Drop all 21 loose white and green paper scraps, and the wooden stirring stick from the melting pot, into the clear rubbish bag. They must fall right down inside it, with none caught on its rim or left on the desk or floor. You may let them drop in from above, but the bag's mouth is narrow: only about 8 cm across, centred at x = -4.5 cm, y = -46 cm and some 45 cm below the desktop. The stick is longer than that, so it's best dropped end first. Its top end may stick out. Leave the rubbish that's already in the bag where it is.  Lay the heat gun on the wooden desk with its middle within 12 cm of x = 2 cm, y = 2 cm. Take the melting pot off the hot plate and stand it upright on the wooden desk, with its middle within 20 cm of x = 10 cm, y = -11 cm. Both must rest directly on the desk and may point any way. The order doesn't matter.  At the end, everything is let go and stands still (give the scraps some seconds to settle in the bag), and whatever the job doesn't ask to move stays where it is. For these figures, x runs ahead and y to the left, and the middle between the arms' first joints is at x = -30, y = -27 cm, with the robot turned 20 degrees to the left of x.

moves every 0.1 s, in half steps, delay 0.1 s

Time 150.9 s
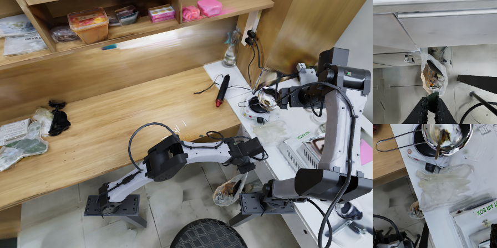C557 R592639361501589545600499500094 L570714333549586515530500405009

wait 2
L492498500500500502540
L485494501500500502540
L450482514496494507540
L416468524494492511520
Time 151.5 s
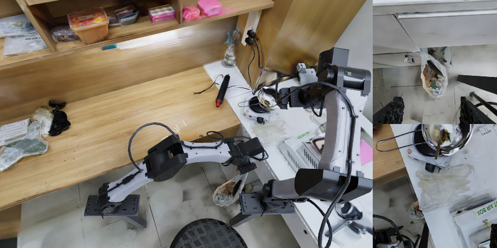C557 R592639361501589545600499500094 L569715333548586515530500405058

L367444542491486516510
L343414560489480516500
L329406565489478514500
L323418556486480518500
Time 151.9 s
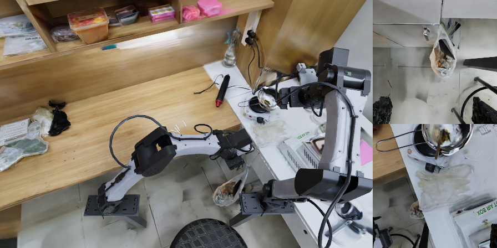C557 R592639361501589545600499500094 L548707344539590518541500409067

L313456543485482523500
L309486534482484527500
L302506531482484529500
L304510531482484527500
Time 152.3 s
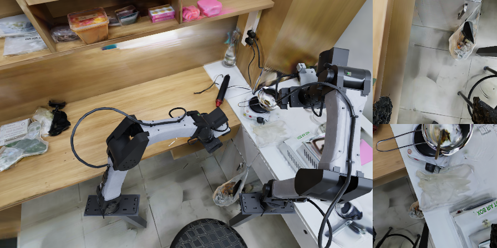C557 R592639361501589545600499500094 L521701355527595518553501415067

L310508532483484525500
L316504530485486523500
L337514518483490523500
L354526507483492525500
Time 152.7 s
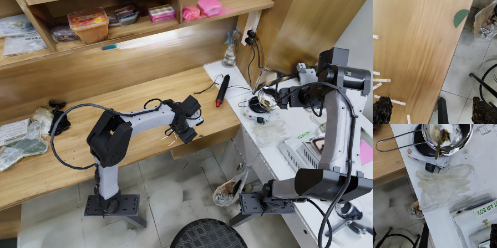C557 R592639361501589545600499500094 L493703366515598516565503424067

L395538487481498523500
L426546473480502520500
L454540466480506516500
L464538464483506515500
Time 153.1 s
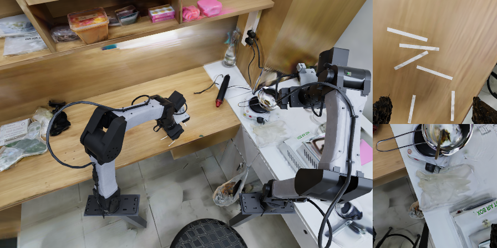C557 R592639361501589545600499500094 L484705368509599512566503425067

L466534465483504515500
L468528467485502513500
L468526467485502513500
L468526469485502511500
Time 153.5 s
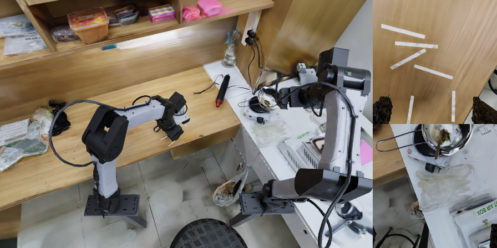C557 R592639361501589545600499500094 L483707368508599511566503425067

L470524469487502512500
L473522472488502510500
L479514481492502509500
L487506491495500505500
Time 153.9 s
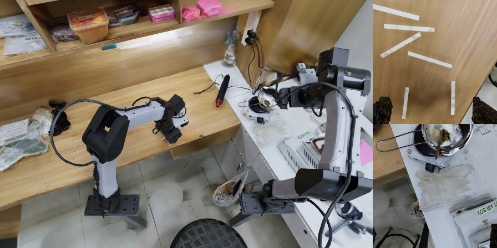C557 R592639361501589545600499500094 L480710364504600506565502424067

L495502497
hold
hold
hold
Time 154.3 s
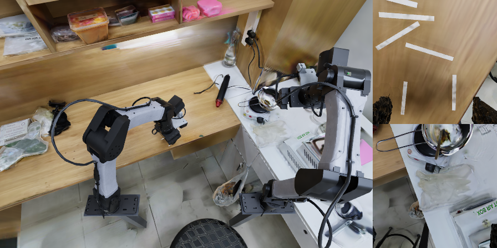C557 R592639361501589545600499500094 L479710364503600505565502424067

hold
L495506503
L491510504498500502500
L490520500495500503500
L492526498493500505500
L497524495495502503500
L499520496495502503500
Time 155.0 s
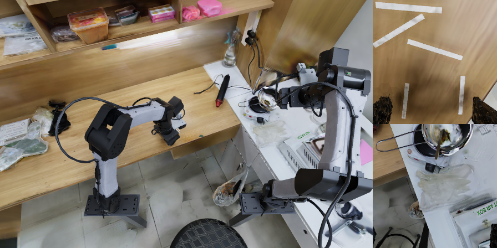C557 R592639361501589545600499500094 L478713363501600501565501424067

L500510498
L502506500
L502506500
L502506500
L502506500
L502506500
L502506500
L502506500
L502506500500500500460
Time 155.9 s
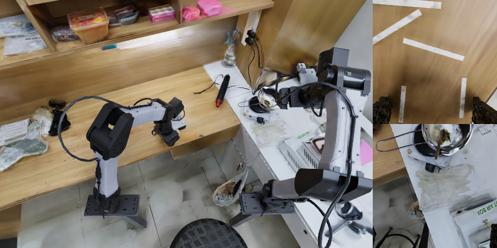C557 R592639361501589545600499500094 L477714363500600500565500424067

L502506500500500500460
L500506500500500500460
L500500500500500500471
L500500500500500500482
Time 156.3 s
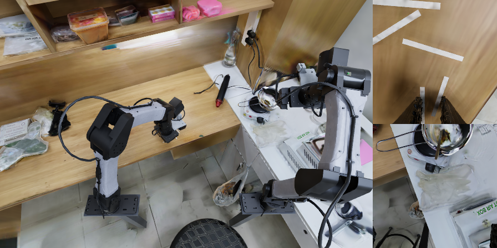C557 R592639361501589545600499500094 L477714363500600500565500424005

L502500498500500500495
L502500498500500500495
L502500500500500500495
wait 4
L502492498502500498508
L502484498503500496500
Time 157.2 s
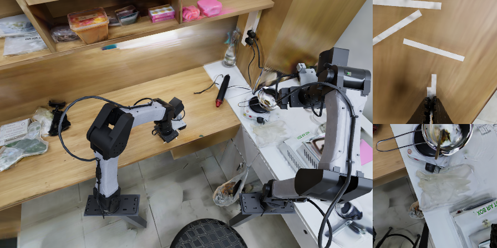C557 R592639361501589545600499500094 L477714363500600500565500424005

L518450493513502488500
L533416488520504482500
L587406473524510472500
L643404462526516464500
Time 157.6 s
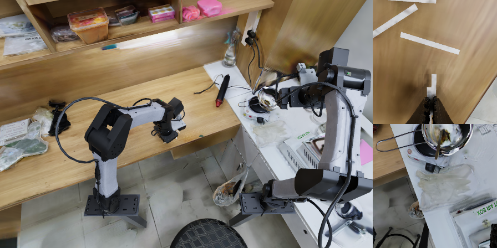C557 R592639361501589545600499500094 L480710362503600504563502422005

L680426449520520463500
L699440455518518461500
L706446462517514458500
L708460461513514458500
